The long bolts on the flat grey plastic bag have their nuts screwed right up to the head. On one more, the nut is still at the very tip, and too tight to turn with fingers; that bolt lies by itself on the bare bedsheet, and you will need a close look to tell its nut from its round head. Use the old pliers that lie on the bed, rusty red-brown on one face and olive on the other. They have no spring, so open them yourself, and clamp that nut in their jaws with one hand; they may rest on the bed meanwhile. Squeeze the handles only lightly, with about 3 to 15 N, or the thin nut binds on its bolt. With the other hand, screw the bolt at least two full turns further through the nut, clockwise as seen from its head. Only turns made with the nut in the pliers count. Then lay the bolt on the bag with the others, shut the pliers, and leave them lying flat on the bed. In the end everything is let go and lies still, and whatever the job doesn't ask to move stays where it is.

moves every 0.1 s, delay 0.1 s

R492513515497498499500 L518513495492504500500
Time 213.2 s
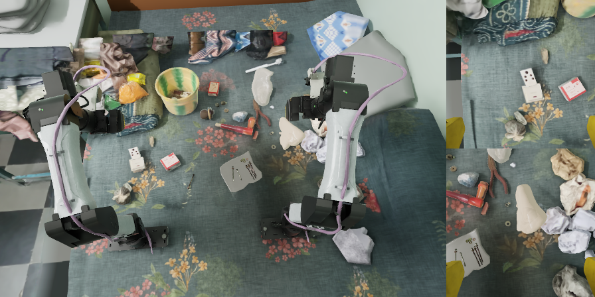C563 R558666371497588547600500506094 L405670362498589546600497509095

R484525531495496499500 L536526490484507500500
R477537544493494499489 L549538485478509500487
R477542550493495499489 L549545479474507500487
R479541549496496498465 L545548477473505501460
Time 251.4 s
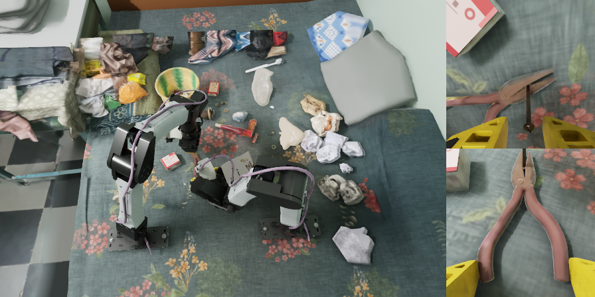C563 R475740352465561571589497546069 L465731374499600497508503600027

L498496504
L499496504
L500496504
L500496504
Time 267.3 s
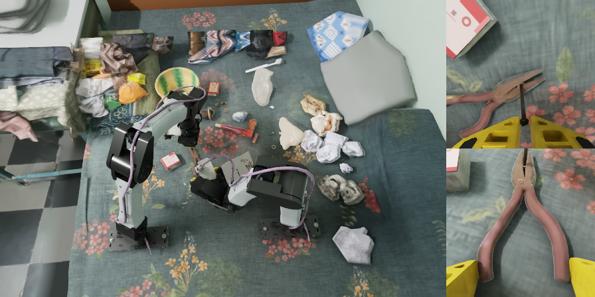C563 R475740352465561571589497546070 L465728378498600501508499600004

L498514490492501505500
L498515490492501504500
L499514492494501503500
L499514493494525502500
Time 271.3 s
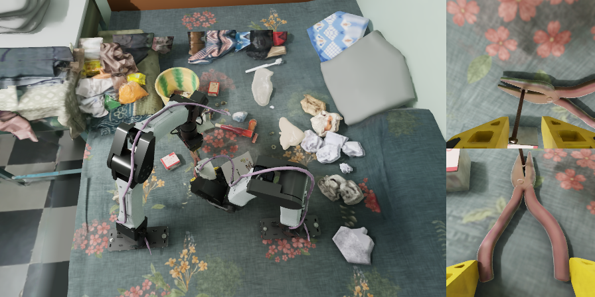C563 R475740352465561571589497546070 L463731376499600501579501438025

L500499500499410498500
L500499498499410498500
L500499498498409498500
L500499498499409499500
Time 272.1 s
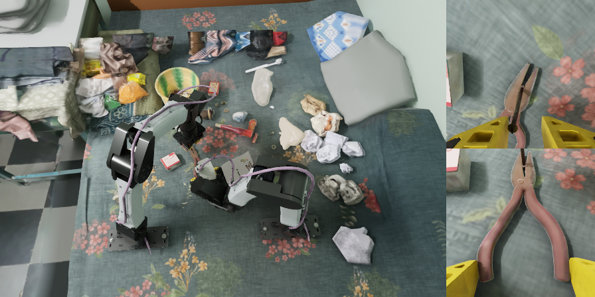C563 R475740352465561571589497546070 L465731376499600500553500585025

L497499499499445500500
L497499498499466500500
L497499499500479501500
L496499499500488501500
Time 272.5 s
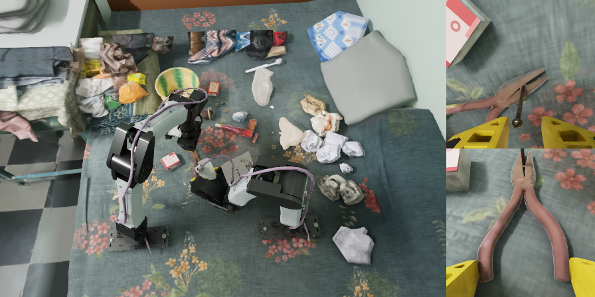C563 R475740352465561571589497546070 L465731376499600500515500599025

L496499499500492501500
L496499499500495501500
L497498499500496501500
L497498500
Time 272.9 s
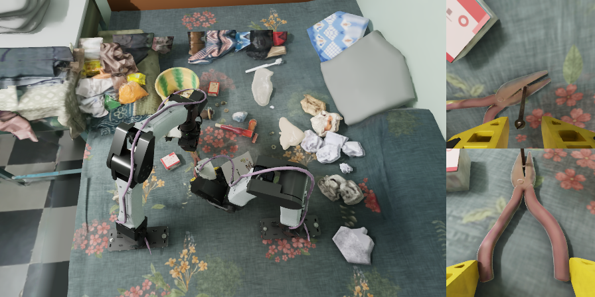C563 R475740352465561571589497546070 L465731376499600499510501599025

L497498500
L497498500
L498498500
L498498499
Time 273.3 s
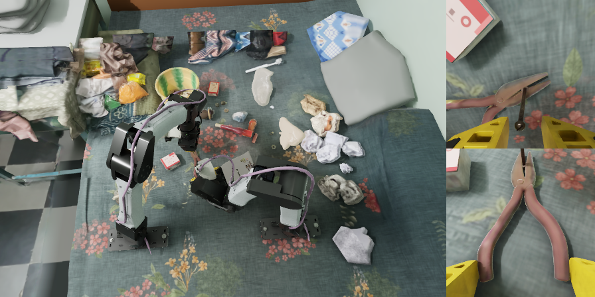C563 R475740352465561571589497546070 L464731376498600499508501600025

L499498499
L499498499
hold
hold
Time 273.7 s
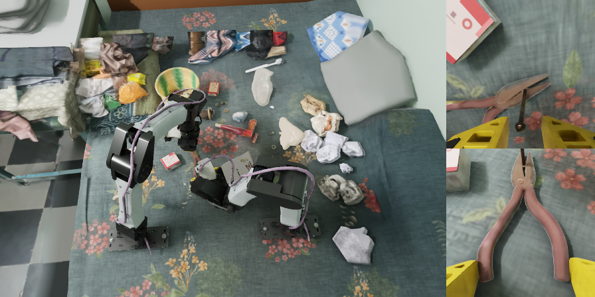C563 R475740352465561571589497546070 L464731376498600499508501600025

hold
hold
hold
hold
L498500499504500495483
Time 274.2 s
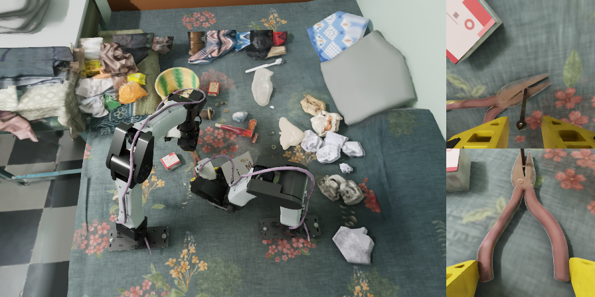C563 R475740352465561571589497546070 L464731376498600499508501600025

L495500497508500490483
L497499499507500490482
L503497504505501492492
L507499506503502495494
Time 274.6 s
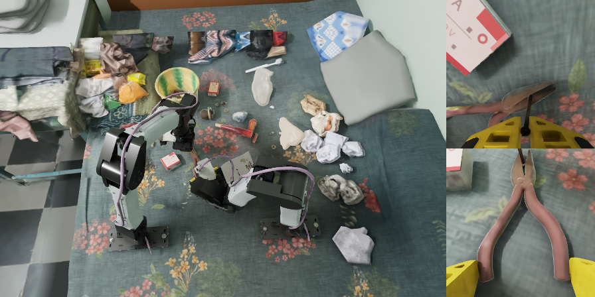C563 R475740352465561571588497547070 L461731374503600504506496600006

L507500506502502496494
L507500506502501496494
L508500507503525499494
L508500508503549502494
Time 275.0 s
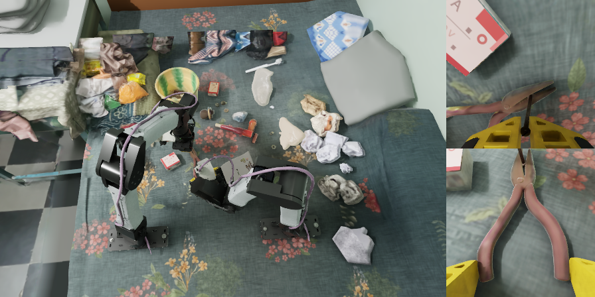C563 R475740352465561571589497546070 L461731374504600504511496599006

L508500508503568504494
L509500508502578505494
L508502506500584506494
L508503505499587507494
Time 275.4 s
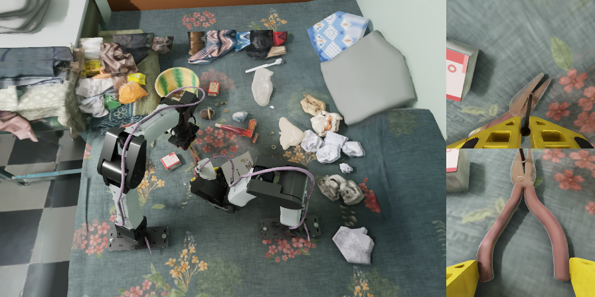C563 R475740352466561572589496545070 L461730375503600504570495572006

L509504503498588506494
L510504501497589505494
L509505499497589504494
L508505497497589503494
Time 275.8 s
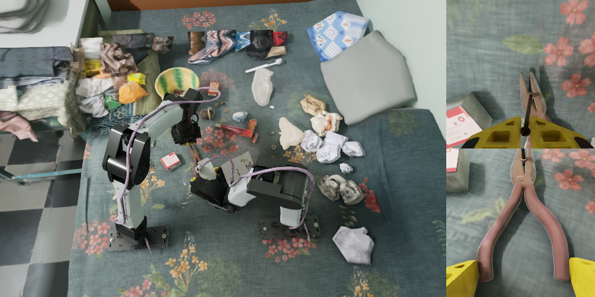C563 R475740352466561572589497545070 L461729377501600503600499497006

L507506496497590503494
L506506494497590503494
L506507494497590503494
L505507493496590503494
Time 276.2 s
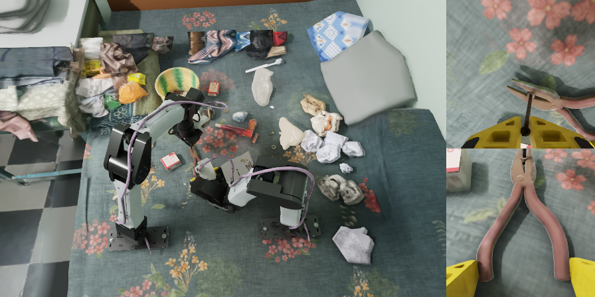C563 R475740352465561571589497546070 L462729378502600503573501431006

L504507493496590503494
L502507493497589504494
L501507493497589504494
L500507493497589504494
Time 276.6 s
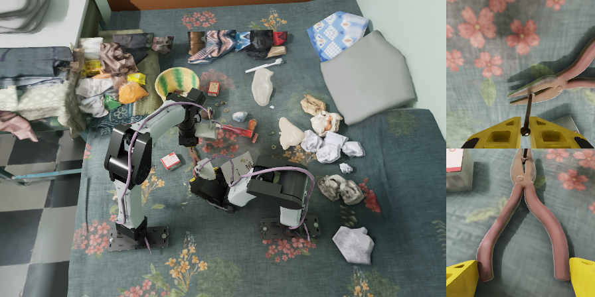C563 R475740352465561571588497547070 L463729378503600501486501401006

L499507493497571504494
L499507494497553503494
L498507495498533503494
L498507496498519503494
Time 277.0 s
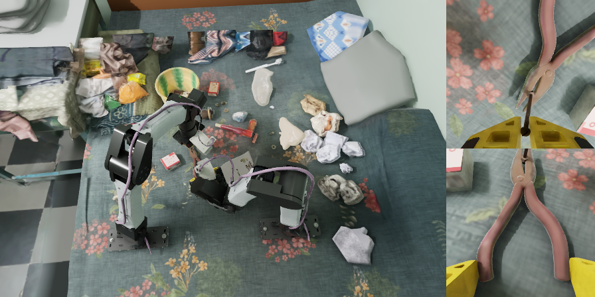C563 R475740352465561571588497547070 L464729377502600499437501423006

L498507497498510503494
L498506497498505503494
L498506497498503503494
L498506497498502503494
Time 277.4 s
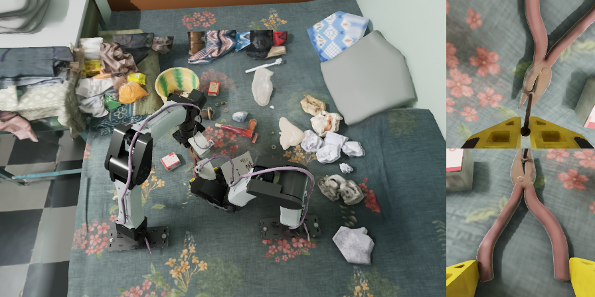C563 R475740352465561571588497547070 L464729377502600499428501430006

L498506497498501503494
L498506497498501503494
L498506497498500502494
L498505497
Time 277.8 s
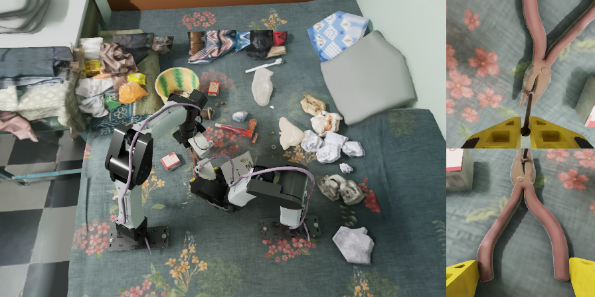C563 R475740351465561571588497547070 L464729377501600499427500432006

L498504497
L499503497
L500502497
L500501498
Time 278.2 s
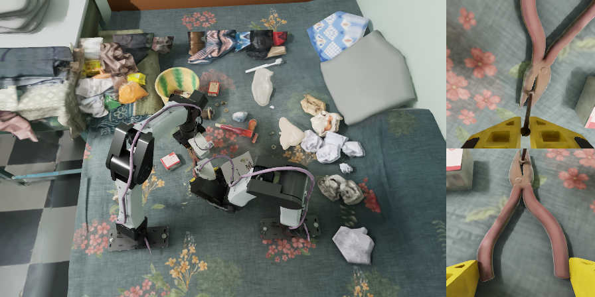C563 R475740351465561571588497547070 L464730377500600499427499432006

L500501498
L500501498
L500501498
L500501498
L500501498
L499501498
L499501498
L499501498
L499501498
L499501498
L499501498
R501499501500500500520 L499501498
R501499500500500500520 L499501498
R499499499499499500512 L501500501
R497499497 L502499504
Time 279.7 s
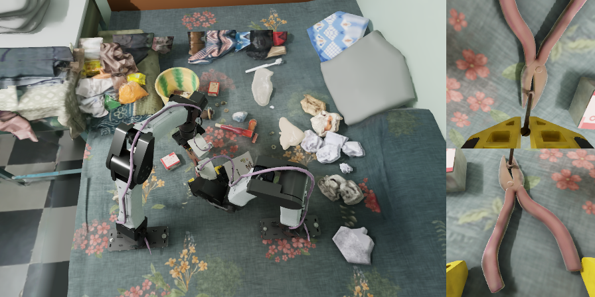C563 R476740352467561572589496545089 L463731376498600497427496432006

R497494497 L502499506
R496490497 L501498508
R496483498 L500496512
R494477500500498503500 L498494515
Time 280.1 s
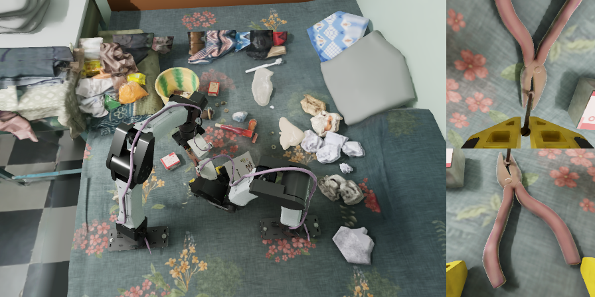C563 R477740351468563571589494545089 L463731376498600496427496431006

R490475501500499504500 L496491520502494498494
R487475503500499505500 L495489523503489498494
R486479504498499504500 L496488525505468499494
R487483504496499504500 L498486524506449499494
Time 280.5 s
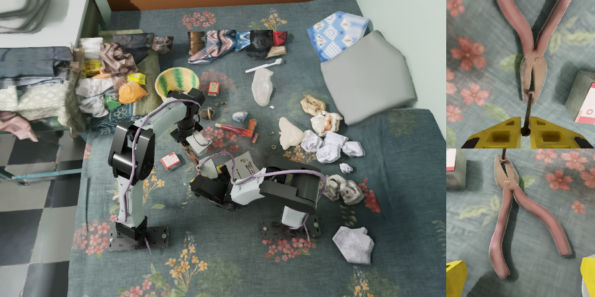C563 R478736351469565569588493546089 L460730379497600493436492424006

R487486505494499502470 L500486522506434499494
R486487504492499502470 L502485521507426499494
R485487504490498501460 L502487518507421499494
R486488504488498500460 L503489516507419499494
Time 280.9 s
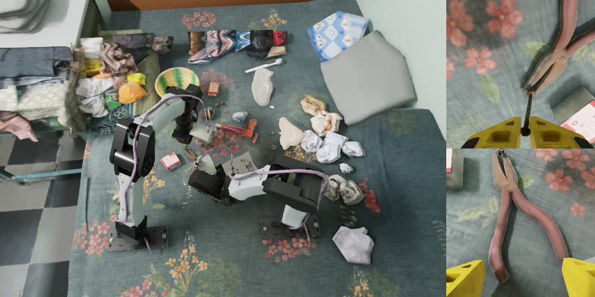C563 R477735352472572564588492547049 L458729380497600493496492400006

R486490504486498498460 L504490516507418499494
R487491503486498497477 L505490517508417499494
R488495502485498496491 L506490517508416499494
R491502500484498494500 L506489518508416500494
